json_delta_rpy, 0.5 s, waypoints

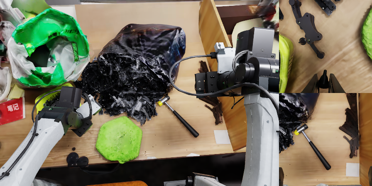R 278 -272 305, 46 -1 -89, -2 -100 0, 98. L 280 188 87, 29 4 -96, -68 -70 -23, 14. Camera 15 -33 774, 48 -3 -88, -8 -100 -2

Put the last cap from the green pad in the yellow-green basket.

{"right": {"position": {"x": 0.1, "y": 0.1, "z": 0.3}, "rotation": {"roll": 0.0, "pitch": -0.1, "yaw": 0.0}}, "left": {"position": {"x": 50.1, "y": 143.9, "z": 7.9}, "rotation": {"roll": 5.7, "pitch": -10.1, "yaw": -16.2}, "grip": 0.12}}
